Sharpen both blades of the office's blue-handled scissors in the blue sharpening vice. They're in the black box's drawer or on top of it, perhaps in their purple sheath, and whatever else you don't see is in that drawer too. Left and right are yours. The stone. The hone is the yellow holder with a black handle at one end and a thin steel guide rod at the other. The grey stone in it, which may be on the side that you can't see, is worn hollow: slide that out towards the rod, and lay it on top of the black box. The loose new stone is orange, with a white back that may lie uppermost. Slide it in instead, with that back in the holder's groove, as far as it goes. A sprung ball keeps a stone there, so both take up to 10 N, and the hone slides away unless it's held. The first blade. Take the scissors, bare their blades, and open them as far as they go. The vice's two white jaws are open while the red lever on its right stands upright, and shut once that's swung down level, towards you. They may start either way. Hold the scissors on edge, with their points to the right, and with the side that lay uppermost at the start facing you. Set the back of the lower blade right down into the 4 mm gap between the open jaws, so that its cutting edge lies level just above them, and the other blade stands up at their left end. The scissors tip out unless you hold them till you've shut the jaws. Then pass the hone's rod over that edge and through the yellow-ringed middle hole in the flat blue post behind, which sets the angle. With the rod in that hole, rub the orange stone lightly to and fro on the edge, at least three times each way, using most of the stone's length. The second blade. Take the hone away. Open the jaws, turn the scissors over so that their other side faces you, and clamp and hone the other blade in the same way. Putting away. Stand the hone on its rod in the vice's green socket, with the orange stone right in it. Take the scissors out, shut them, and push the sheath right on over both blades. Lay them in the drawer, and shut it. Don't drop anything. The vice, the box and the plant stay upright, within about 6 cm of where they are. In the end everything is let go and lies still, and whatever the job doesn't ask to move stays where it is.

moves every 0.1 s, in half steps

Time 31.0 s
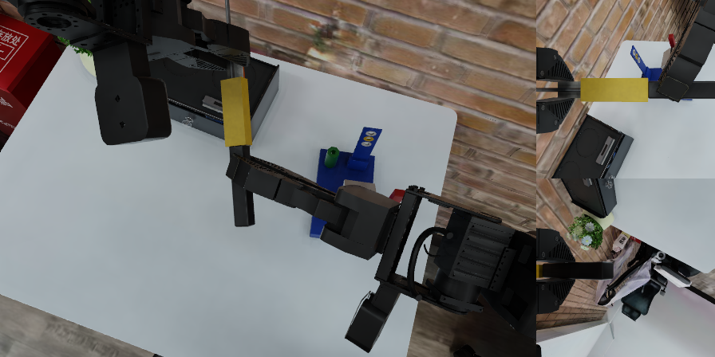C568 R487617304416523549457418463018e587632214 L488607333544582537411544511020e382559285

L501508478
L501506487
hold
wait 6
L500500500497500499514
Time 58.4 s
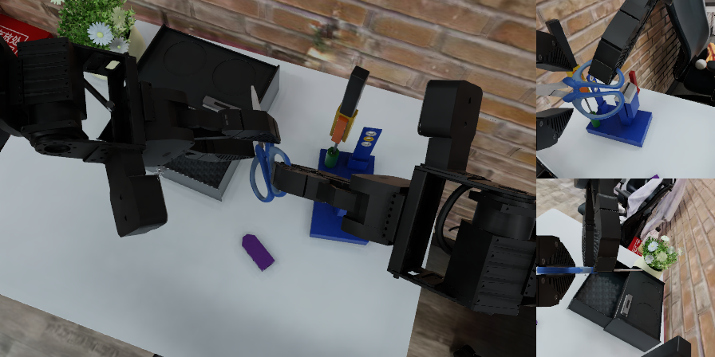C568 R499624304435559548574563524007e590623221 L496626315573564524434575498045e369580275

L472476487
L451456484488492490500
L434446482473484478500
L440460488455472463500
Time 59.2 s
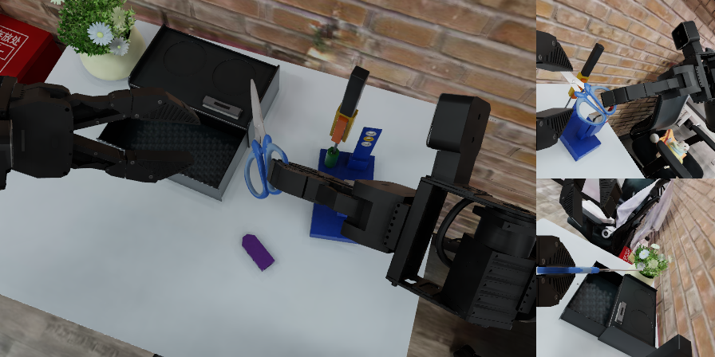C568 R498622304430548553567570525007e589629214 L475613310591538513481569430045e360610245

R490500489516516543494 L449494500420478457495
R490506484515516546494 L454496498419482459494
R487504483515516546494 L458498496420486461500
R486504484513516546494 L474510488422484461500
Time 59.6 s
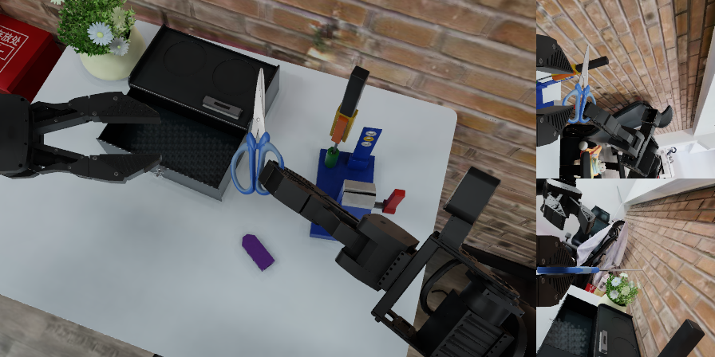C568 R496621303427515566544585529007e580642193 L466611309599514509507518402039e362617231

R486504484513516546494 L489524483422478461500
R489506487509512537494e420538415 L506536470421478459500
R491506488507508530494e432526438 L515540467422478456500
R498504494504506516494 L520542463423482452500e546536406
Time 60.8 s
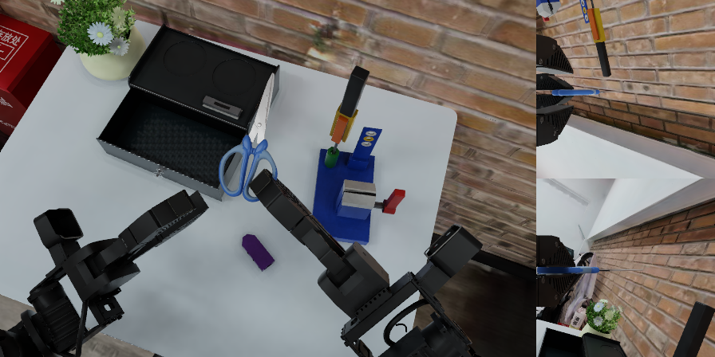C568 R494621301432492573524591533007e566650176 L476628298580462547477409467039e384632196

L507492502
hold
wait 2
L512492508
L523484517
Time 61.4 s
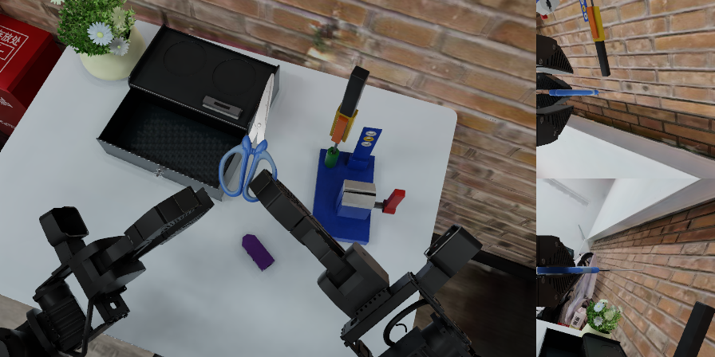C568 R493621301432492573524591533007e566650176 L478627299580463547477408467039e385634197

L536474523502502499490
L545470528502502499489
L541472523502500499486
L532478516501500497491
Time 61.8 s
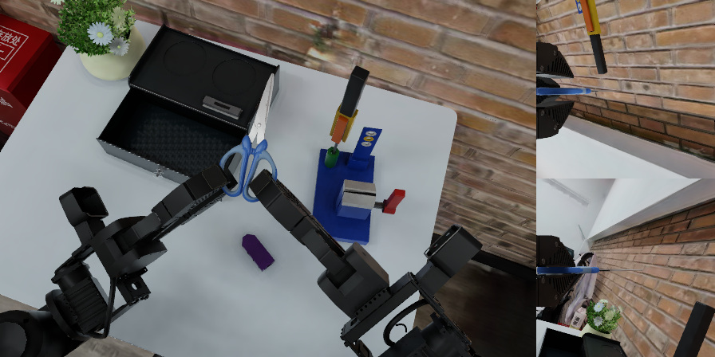C568 R493621301432492573524591533007e566650176 L486622304580463547477409467026e388640202

L518488508501500497472e501510519
L505496502502500499476e493502511
L502500499500502500485
L502500499500502500493
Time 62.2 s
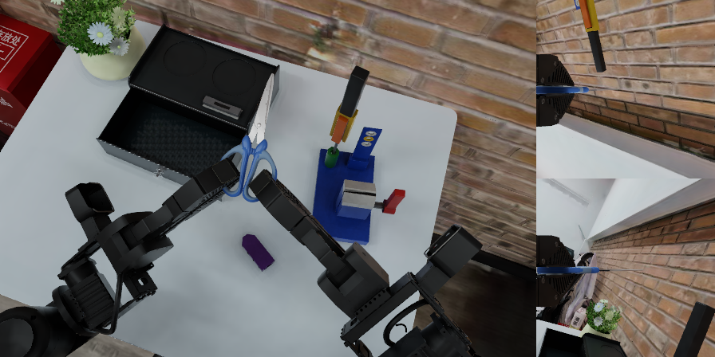C568 R493621301432492573524591533007e566650177 L487621305580462547476409467009e388641205

L502500499500500500493
L501500497500500500493
R502500499499496498494 L496500501503510503493
R504498499499492496494 L493500505505518507493
R511498500495486493494 L487500511509532514493
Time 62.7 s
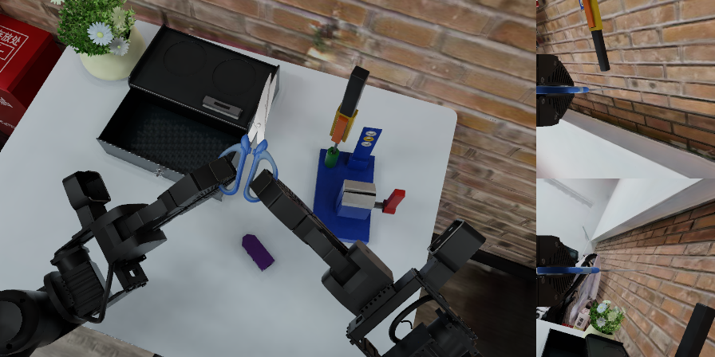C568 R494621301429493570524591533007e569649179 L486621305585463538475409468009e383639213

R513500500495482491494 L484502514513542517493
R516498503497480491494 L481498524516548520493
R517496505496478489494 L481498528516552522493
R517496506496480489494 L485496529516546520493
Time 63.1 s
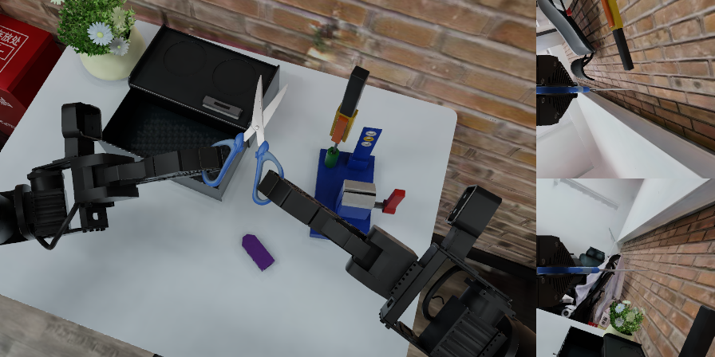C568 R496620300418500558523591533007e579644188 L482621309596473502475409467007e371629242

R517496506497484491494 L488496530513540517494
R513498506498488494494 L492498524509528512494
R511498507499492496494 L494498519507518508494
R508500504 L498500511503508503494
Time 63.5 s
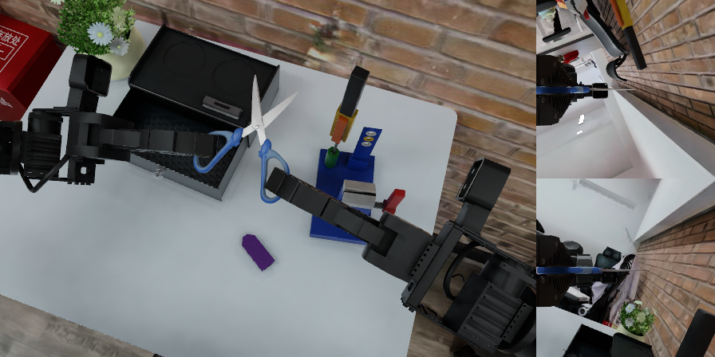C568 R498620301414504551523591533007e584640195 L481620312596480482475409467007e371621260

R506500504 L499500509
R503502503499500498522 L498502505
R503500501499500498522 L498500505
R503500501499500498518
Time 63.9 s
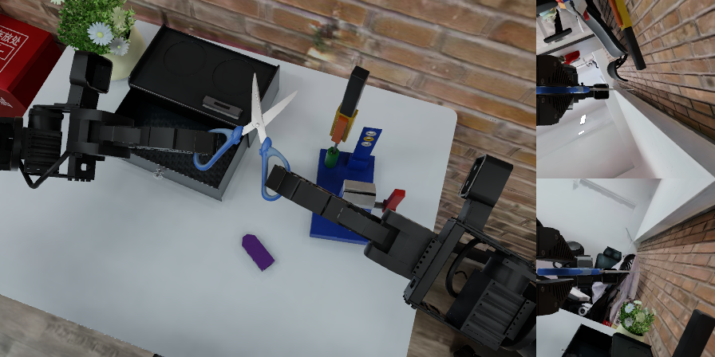C568 R498619301414504551524591533021e584640195 L481620312596481481475409467007e371621261

R503502501499500498508
hold
R502504499
R502506499
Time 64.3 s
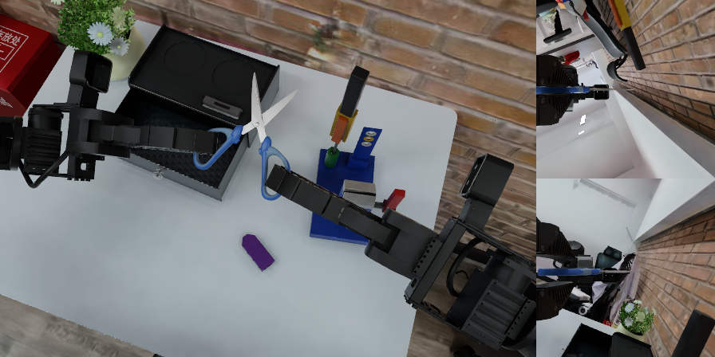C568 R498619301414504551524591533028e584639195 L481620312596481481475409467007e371621261

hold
R516502490
R532500482
R565506474505504492500
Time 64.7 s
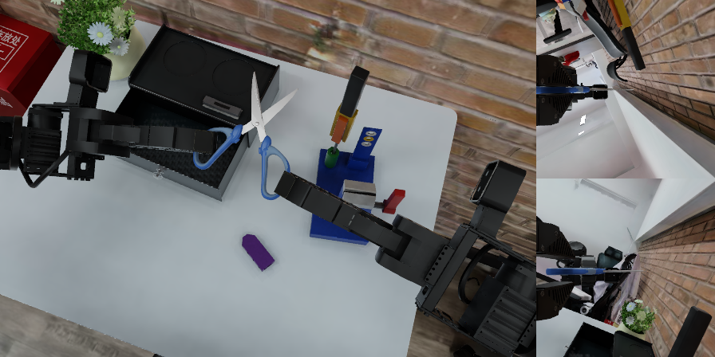C568 R502620298414505550525591534028e587638192 L481620312596481481475409467007e371621261

R588516466512506485500
R602542477523510464500
R605562491532514448500
R605564495536514442500e501486427 L508508499510498505494
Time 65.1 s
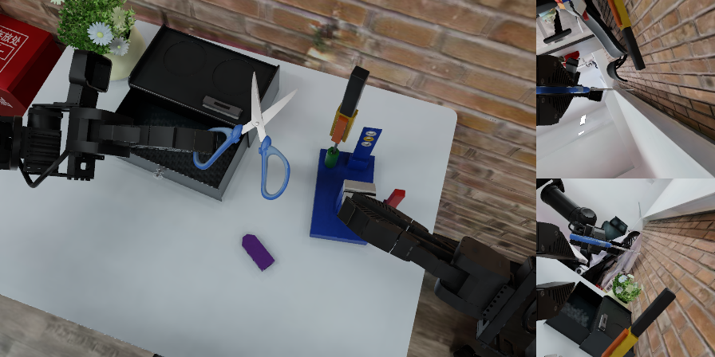C568 R523629295421518559552571548028e593631178 L481621313597482482476409465007e371621261

R602568492536514442500e488492421 L517514500521498509494
R602564492537516444500 L531524497540498515494
R600566489537516444500 L542534497555498522494
R589564488532512448500 L551538494565502527494
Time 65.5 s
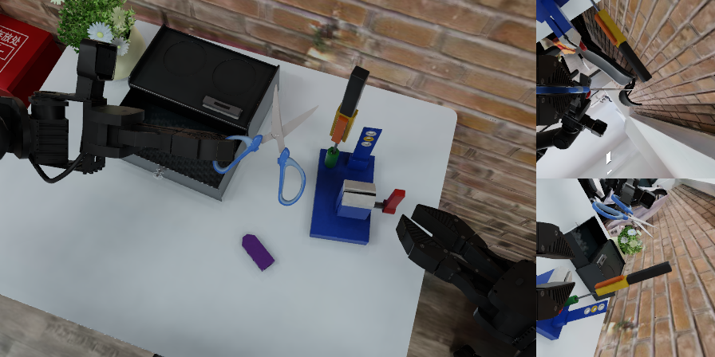C568 R542640295437528573578532555028e590629163 L486627313598499481488420442007e372621262

R581564487528512454500 L557542494572506529494e519510523
R559548491520508467500 L561542492575512530494e526506535
R537538491511506479500 L564540494575518530494
R518516498507504489500 L559538493571524529494
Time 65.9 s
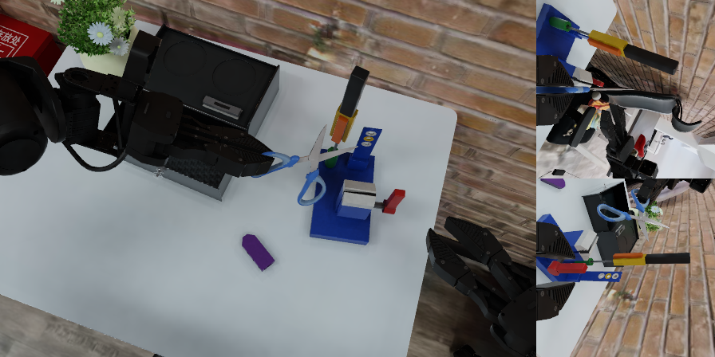C568 R556650294451531581585499552028e586627153 L499639314591537484497468405007e377622270

R503508497 L557536492566528529494
L547534489549524523494
L536536487533518515494
L518538491518510508494
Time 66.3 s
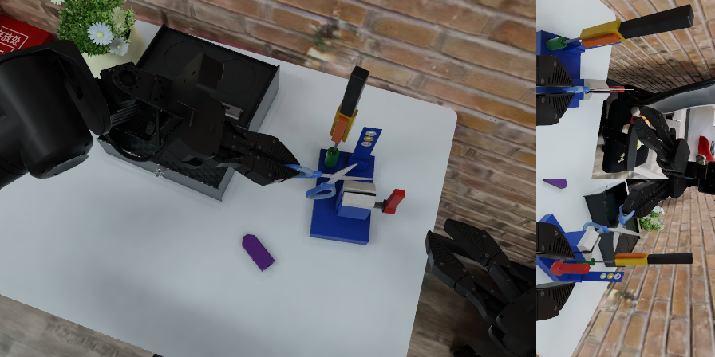C568 R556650293451531581585499552028e586627152 L507647314582556488486499401007e383621278

L511534490505506502494
L504522494
L502510495
hold
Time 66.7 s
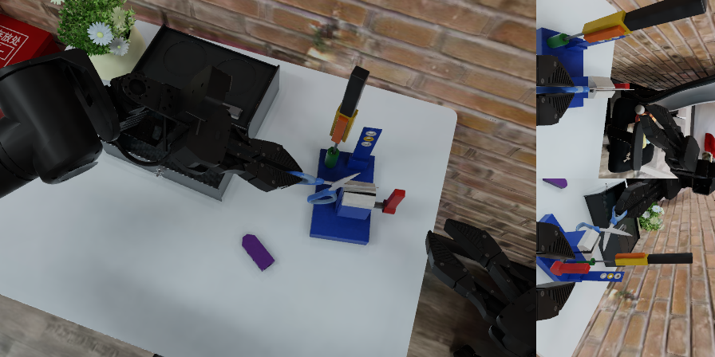C568 R556650293451531582586499552028e586628153 L508651313582556487484500401007e384622278

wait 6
R486492514496502508500
R470486528495504515500
R439470554494508524483
R418460573491512533483
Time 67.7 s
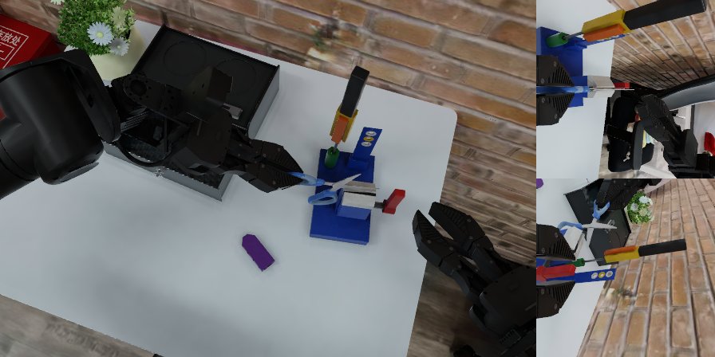C568 R549648302453529583588514545020e584633160 L508651313582556487484500401007e384622278

R413454570494508530476
R421458563494508525484
R430472541497504516493
R433482520500498506500
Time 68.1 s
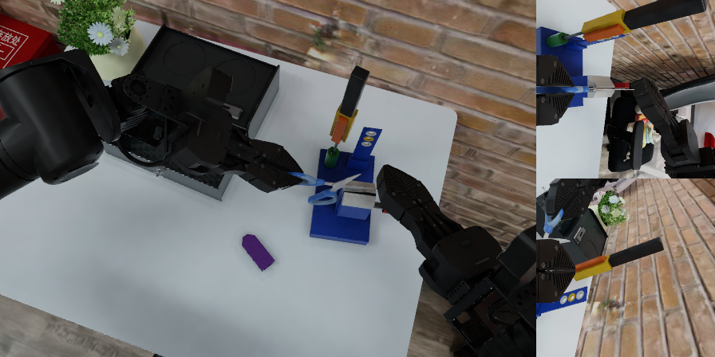C568 R536642312454525585587529539000e578643174 L508651313582556487484500401007e384622278

R450492508
R463492503e480514516
R475492501e483512511
R477492502
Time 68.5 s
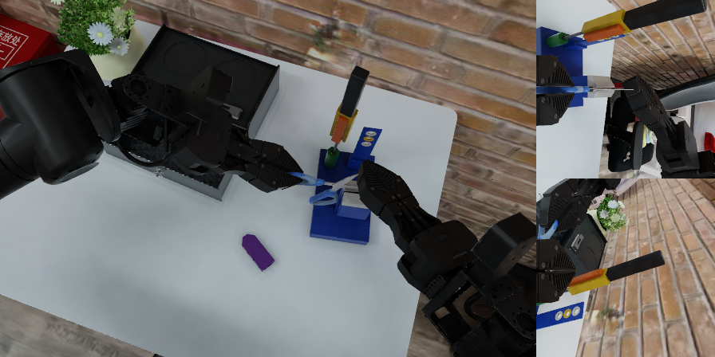C568 R529641313454526585587530539000e574646178 L508651313582556487484500401007e384622278

R484494502
R484496497
R502498493
R518498491
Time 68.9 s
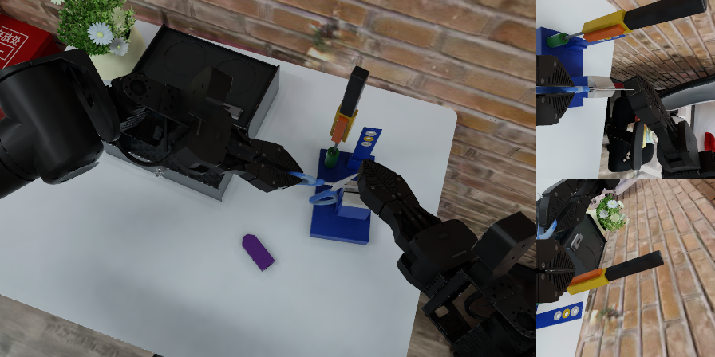C568 R530641313453525585587530539000e575645177 L508651313582556487484500401007e384622278

R546506481503496497514
R569516473503496490507
R578534452504494477514
R579540437508490469510
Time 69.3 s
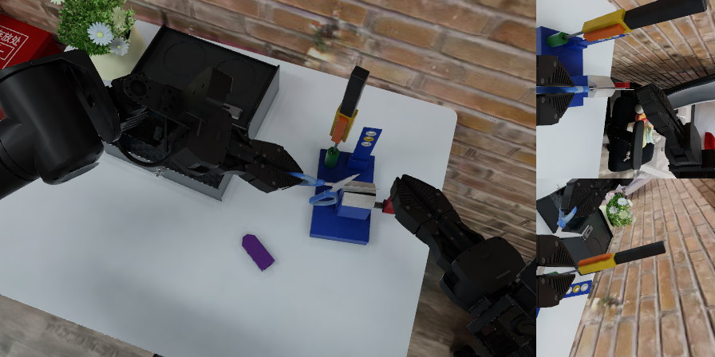C568 R543643306452526584588518545010e582639167 L508651313582556487484500401007e384622278

R569544432506488470518
R564542436505488473513
R547532453501492480512
R531524469500496487507
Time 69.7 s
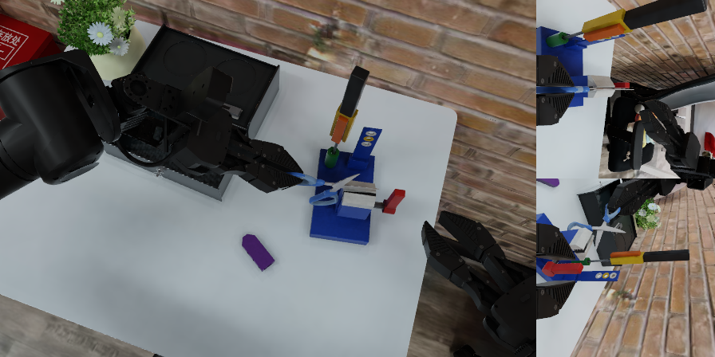C568 R555650296451531582586501551027e586629155 L508651313582556487484500401007e384622278

R513510484500498494500
R504506494
hold
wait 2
R492506512500486500500 L500500500500500506494
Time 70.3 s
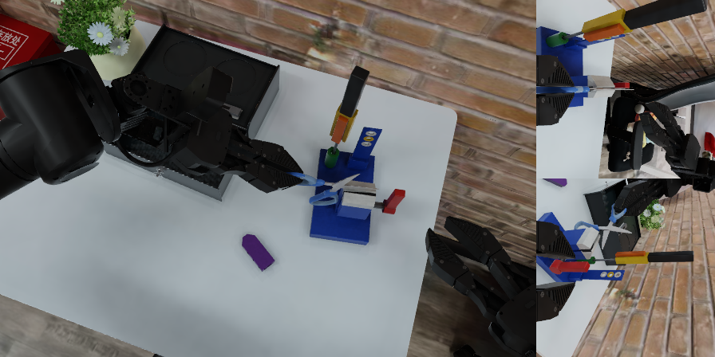C568 R556650294451532581586499551029e586628153 L508651313582556487484500401007e384622278

R486512524497474499500 L500502500501500515494
R484518542497462497500 L502500499503500514494
R478520555499454496500 L504500499502502512494
R473522561499464496500 L503506501501500508494
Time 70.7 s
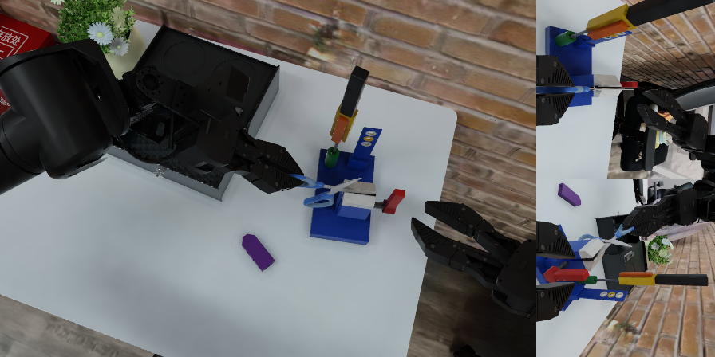C568 R551656302430535563567500574029e593630172 L508652313575564487484499401007e387621281

R463520561499472498500 L503508501
R459514545500484500493 L498514501
R464510535503496501493 L498514501
R477508508511496494493 L499510503
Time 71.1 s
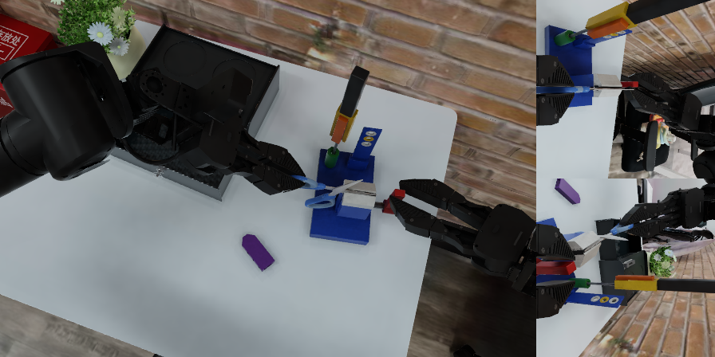C568 R545659310425535556560499580025e592633185 L508653312575564488484500401007e387621282

R488504492519490487500 L497510503
R494508479530484476500 L497510503
R494512472540480468500 L496508501
R490518467545476466500 L496508501
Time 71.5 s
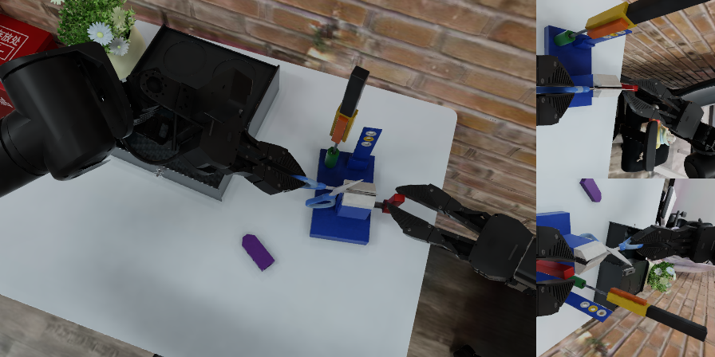C568 R544658307426534557546465581022e591634182 L509653312576564488484500401007e387621282

R489522466546476464500 L496510501
R489526470544476464500 L496508501
R490526474544476464500 L496508501
R494526479546476464500 L496508501
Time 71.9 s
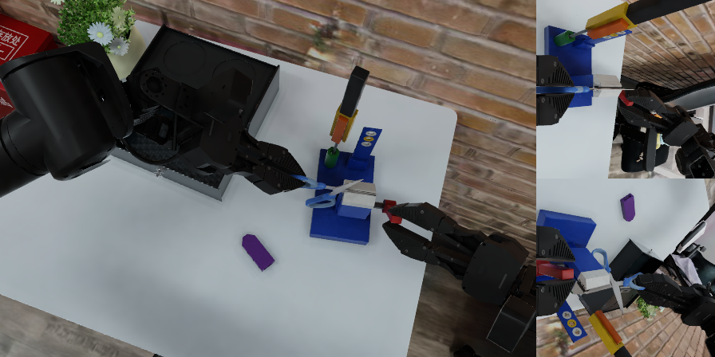C568 R543662301425535557517428567022e590635183 L509653313576564488484500401007e387621282

R496524482546476464500 L496508501
R498524488547478466500 L496508501
R501522491549478465500 L496508501
R502522495547478466500 L496508500
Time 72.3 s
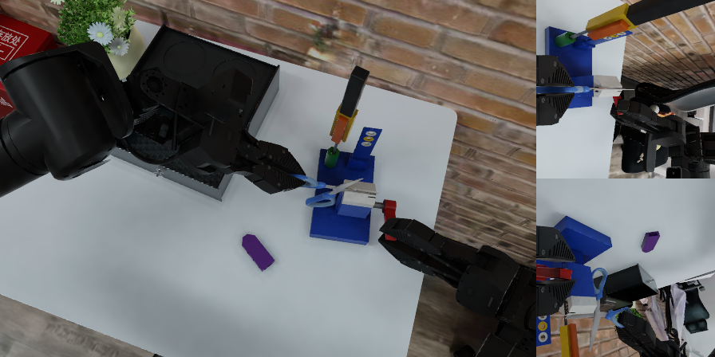C568 R541668298425535556485408537022e588637189 L509653313576564488484500401007e388621282

R504518499543480467500 L496508500
R503516501540482470500 L497506499
R503516501539484473500 L497506499
R501512502528488479500 L496508500
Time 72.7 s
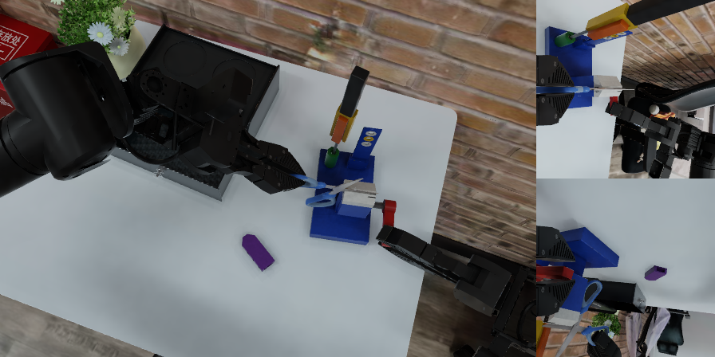C568 R542672297425535556462408506022e586639192 L509653313576564488484500401007e388621282

R501508502522490484500e523482487 L496508500
R515498488510496492500e539470477 L497506499
R529494468 L497506499
R538490469497500499511 L496506500
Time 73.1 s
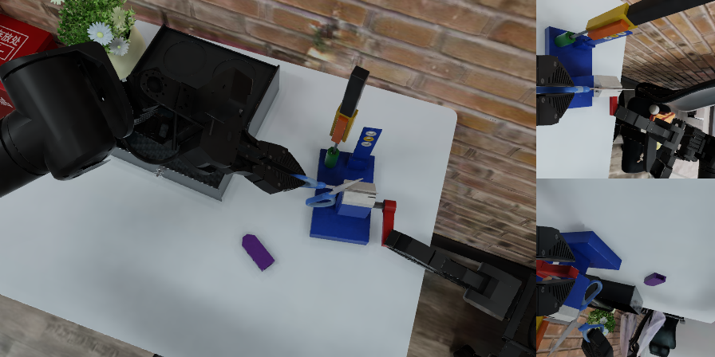C568 R546671295425534556458409499022e590635188 L509653313576564488484500401007e388621282

R538488471498500501511 L496506500
R522492484498500501508e522476485 L497506499
R507500495e514484493 L497506499
R497504497 L496506500
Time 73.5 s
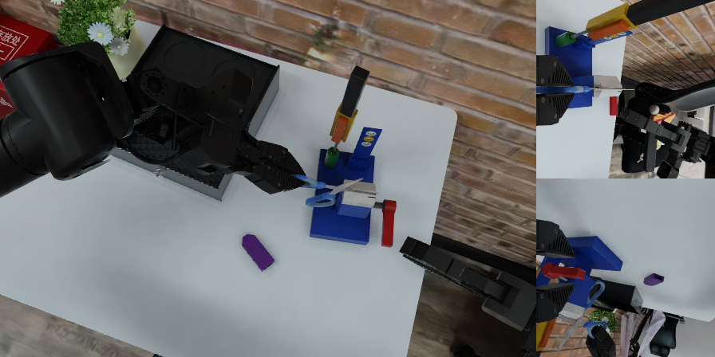C568 R550669292425534556458409500031e594631186 L509653313576564488484500401007e388621282

L496506500
L497506499
L497506499
L496506500
L496506500
L497506499
L497506499
L496506500
L496506500
L497506499
R494498507495502504500 L497506499
R487496511490506508500 L496506500
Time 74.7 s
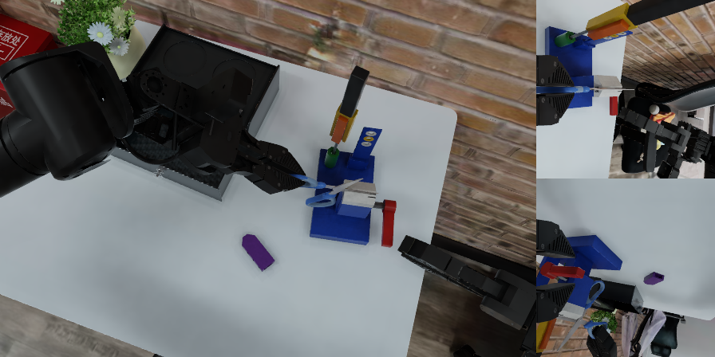C568 R549669293425535556460409503031e593632187 L509653313576564488484500401007e388621282

R473504520494504507493 L496506500
R465514526497500503493e492508520 L497506499
R466512523499500503492e496504518 L497506499
R476510517500500500495 L496506500
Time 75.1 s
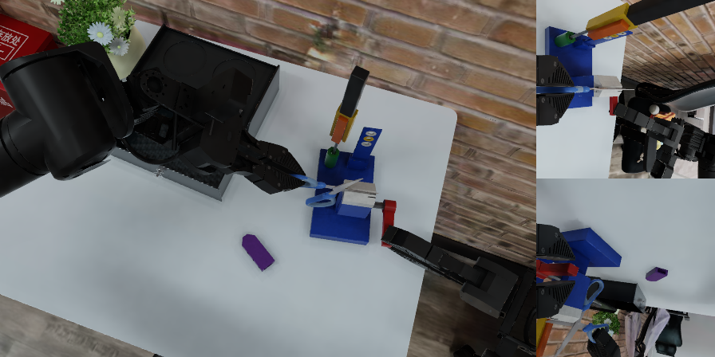C568 R543671297425535556462408506024e592633189 L509653313576564488484500401007e388621282

R488498509490504508500 L496506500
R495488504480508516500 L497506499
R500482504467516527495 L497506499
R498476507457520535495 L496506500
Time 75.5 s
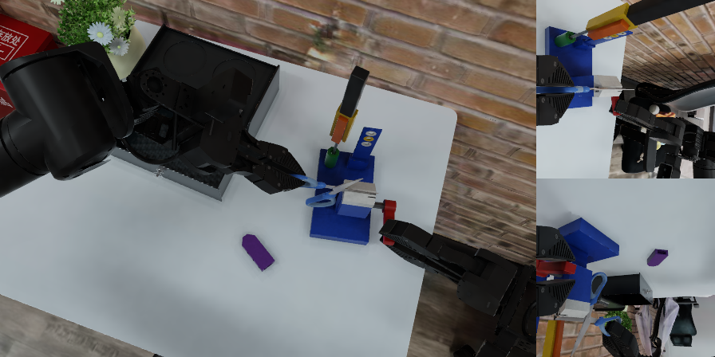C568 R542668299425534557477406526021e592634190 L509653313575564488484500401007e388621282

R500478506450522538500 L496506500
R500478506448522538500 L497506499
R499478509449524540500 L497506499
R498478511449524540500 L496506500
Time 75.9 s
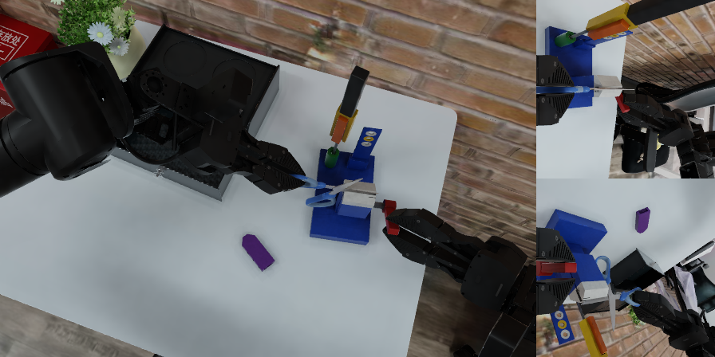C568 R543664301425534557507419558019e593632186 L509653313575564488484500401007e388621282

R497480514449522540500 L496506500
R496480518449522540500 L497506499
R498480522449522540500 L497506499
R498480524448522538500 L497506499
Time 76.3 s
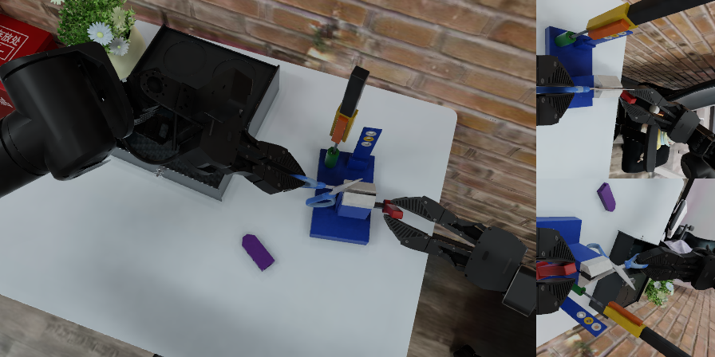C568 R543661305425535556543462582019e595630183 L508653313575565488484500401007e388621282

R502482529452524537500 L497506499
R505482532456524536500 L497506499
R506484528467518527500 L498504501
R506486523478512516500 L498504501
